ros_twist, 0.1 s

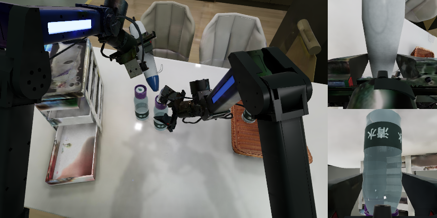R 432 0 93, 27 80 -54, -95 31 -1, 55. L 555 57 248, 44 -47 -76, 0 -85 53, 54. Camera -2 -8 693, 60 -1 -80, 2 -100 3

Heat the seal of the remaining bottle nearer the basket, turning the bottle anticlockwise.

right_twist: {linear: {x: 0.010, y: -0.006, z: 0.008}, angular: {x: 0.02, y: 0.00, z: 0.68}}
right_gripper: {position: 0.041}
left_twist: {linear: {x: 0.006, y: 0.002, z: 0.015}, angular: {x: 0.03, y: -0.04, z: 0.03}}
left_gripper: {position: 0.014}
